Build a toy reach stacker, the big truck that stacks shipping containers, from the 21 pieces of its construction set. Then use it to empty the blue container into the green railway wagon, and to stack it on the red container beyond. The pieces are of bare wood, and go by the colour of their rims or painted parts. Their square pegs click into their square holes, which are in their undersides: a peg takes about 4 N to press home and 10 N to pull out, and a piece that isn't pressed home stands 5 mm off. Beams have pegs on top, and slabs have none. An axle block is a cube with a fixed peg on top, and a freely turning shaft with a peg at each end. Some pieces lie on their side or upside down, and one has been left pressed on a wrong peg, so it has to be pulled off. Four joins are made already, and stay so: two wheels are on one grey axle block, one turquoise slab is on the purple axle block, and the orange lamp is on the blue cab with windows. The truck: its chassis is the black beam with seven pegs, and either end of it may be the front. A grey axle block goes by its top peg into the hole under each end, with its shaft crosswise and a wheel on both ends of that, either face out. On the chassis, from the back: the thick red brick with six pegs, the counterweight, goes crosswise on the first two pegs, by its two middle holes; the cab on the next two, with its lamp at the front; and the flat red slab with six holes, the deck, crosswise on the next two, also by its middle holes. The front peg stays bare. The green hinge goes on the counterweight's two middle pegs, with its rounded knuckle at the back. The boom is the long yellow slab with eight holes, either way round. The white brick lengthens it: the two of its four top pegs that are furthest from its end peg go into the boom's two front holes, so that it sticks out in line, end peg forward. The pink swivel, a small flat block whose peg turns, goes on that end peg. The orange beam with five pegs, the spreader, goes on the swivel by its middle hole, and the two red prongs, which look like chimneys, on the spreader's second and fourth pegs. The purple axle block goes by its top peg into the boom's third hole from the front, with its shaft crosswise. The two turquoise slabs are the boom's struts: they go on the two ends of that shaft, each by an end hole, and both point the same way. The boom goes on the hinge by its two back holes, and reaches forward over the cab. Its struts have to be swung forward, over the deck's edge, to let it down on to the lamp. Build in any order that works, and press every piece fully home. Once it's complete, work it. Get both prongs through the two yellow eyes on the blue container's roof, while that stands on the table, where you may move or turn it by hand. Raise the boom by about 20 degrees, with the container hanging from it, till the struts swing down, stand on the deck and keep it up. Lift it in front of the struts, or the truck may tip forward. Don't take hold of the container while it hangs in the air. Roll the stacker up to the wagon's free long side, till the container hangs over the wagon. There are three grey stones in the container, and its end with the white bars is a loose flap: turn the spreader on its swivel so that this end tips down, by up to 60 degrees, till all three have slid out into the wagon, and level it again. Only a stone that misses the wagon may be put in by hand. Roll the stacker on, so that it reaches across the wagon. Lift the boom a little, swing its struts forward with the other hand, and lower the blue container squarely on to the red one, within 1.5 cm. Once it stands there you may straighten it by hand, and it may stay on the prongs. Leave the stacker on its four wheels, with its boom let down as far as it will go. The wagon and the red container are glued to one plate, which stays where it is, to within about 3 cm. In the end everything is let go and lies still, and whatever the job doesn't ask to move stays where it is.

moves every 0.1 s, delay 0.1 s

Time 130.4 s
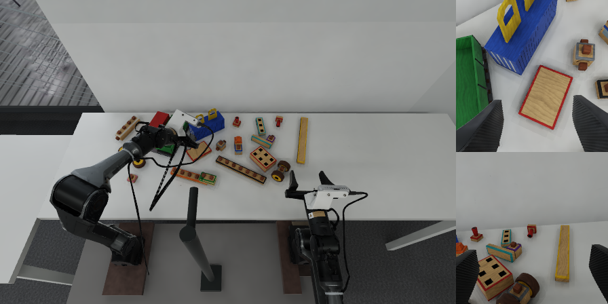C557 R565673343500508600600502500092 L463689387526578557588505452056

L534504508496507500500
L526497504498505499500
L526497502498505499500
L529498502497506499500
L533501503496506500500
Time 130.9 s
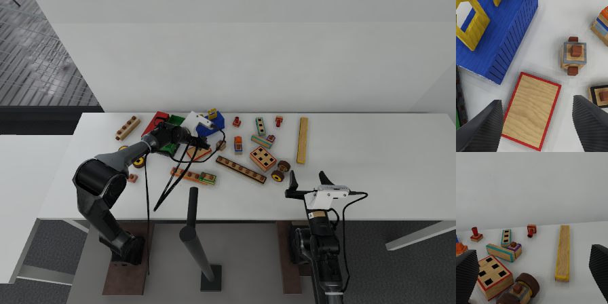C557 R565673343500508600600502500092 L474700391527583548584504446056

L526495500497505499500
L522492498498504499500
L519488498499504499500
L519487498500503498500
L517485497500503498500
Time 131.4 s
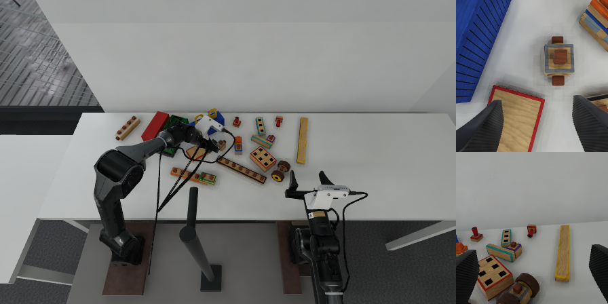C557 R565673343500508600600502500092 L481709392527587541580503441056

L515482496500503498500
L513479497501502497500
L512477497501502497500
L512477497501502497500
L512476497501502497500
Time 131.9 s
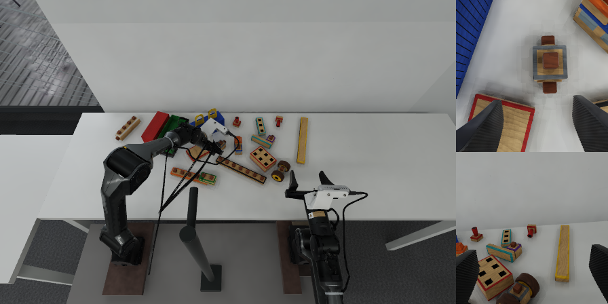C557 R565673343500508600600502500092 L484713392526588539579503439056

L512476496501502497500
L510474495501502497500
L508471495502501497500
L507469496502501497500
L506469496502501496500
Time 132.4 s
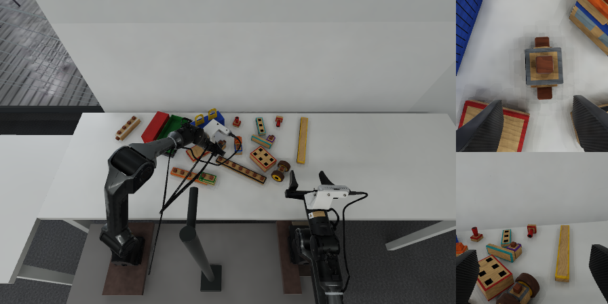C557 R565673343500508600600502500092 L486715392526589537578503438056

L506469496502501496500
L505469496502501497500
L505471497502500497500
L504477499502500497500
L503487499
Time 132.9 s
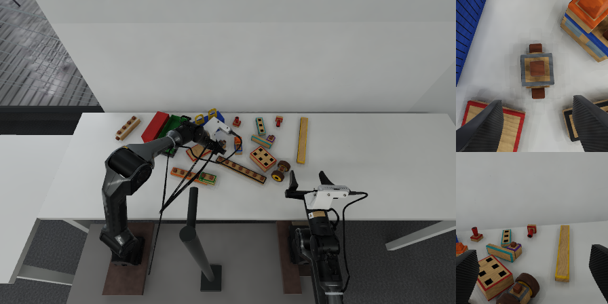C557 R565673343500508600600502500092 L487709391528588538578502437056

L501495500
L500499500
hold
hold
L505512508
L511524514500500498500
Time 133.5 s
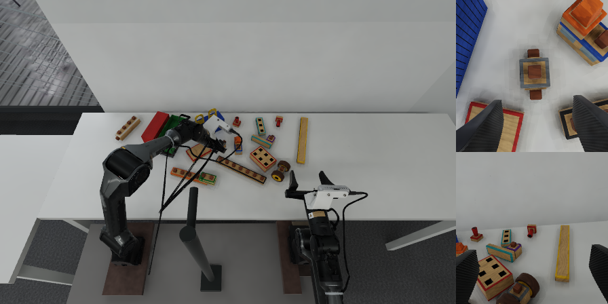C557 R565673343500508600600502500092 L488708392529588538578502437056

L510523514
L509527514
L509527515
L508522514
L506517511
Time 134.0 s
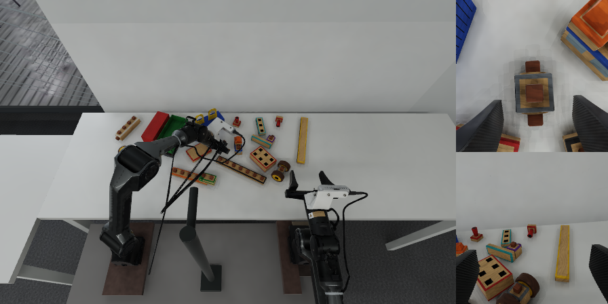C557 R565673343500508600600502500092 L491718396530588537578499438056

L504509507
L503503506
L502501504
L502501504
L502502503
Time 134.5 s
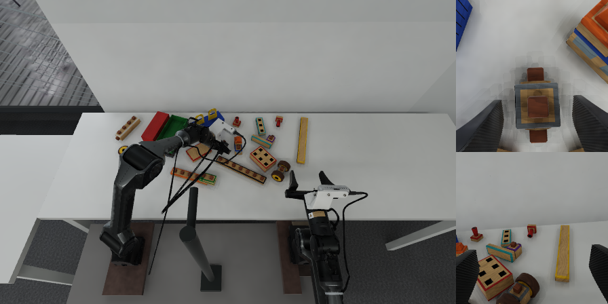C557 R565673343500508600600502500092 L492720397530588537578499438056

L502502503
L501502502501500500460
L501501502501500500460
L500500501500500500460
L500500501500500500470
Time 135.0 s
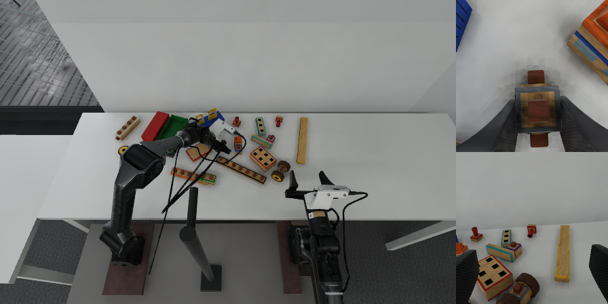C557 R565673343500508600600502500092 L492721398530587538578500438031

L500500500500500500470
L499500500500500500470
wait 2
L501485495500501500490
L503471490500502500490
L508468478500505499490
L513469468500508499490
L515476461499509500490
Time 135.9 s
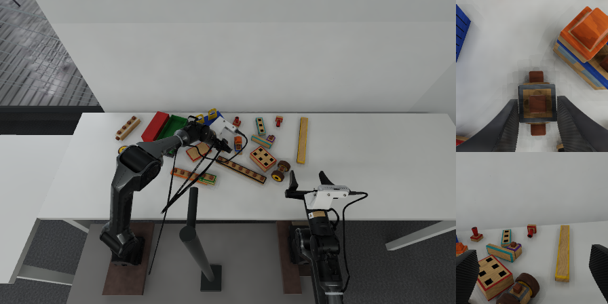C557 R565673343500508600600502500092 L495712394533586538575500434011

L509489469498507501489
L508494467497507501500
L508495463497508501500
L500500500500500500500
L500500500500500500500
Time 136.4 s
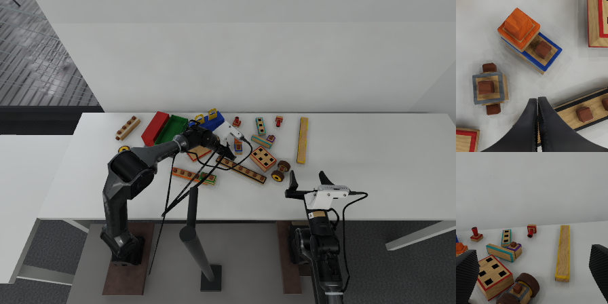C557 R565673343500508600600502500092 L501707383537586534568500427000

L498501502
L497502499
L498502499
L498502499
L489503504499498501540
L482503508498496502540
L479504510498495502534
